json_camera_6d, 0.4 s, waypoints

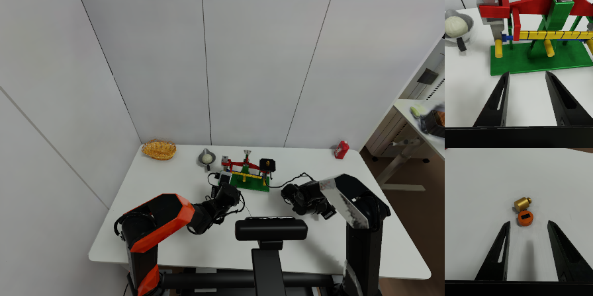R 442 225 797, 86 6 50, 34 68 -66, 40. L 29 154 790, 26 -34 90, 96 17 -21, 42. Camera 773, -1 -70 -71
{"right": {"position": [0.442, 0.225, 0.797], "rotation": [0.374, -0.735, -0.566, 0.335, 0.676, -0.656], "gripper": 0.040}, "left": {"position": [0.029, 0.154, 0.790], "rotation": [0.085, -0.923, -0.376, 0.963, 0.173, -0.207], "gripper": 0.042}}

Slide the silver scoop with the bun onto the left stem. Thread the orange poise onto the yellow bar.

{"right": {"position": [0.441, 0.225, 0.797], "rotation": [0.374, -0.735, -0.566, 0.335, 0.676, -0.656], "gripper": 0.040}, "left": {"position": [-0.076, 0.100, 0.898], "rotation": [-0.030, -0.958, -0.284, 0.999, -0.039, 0.026], "gripper": 0.042}}
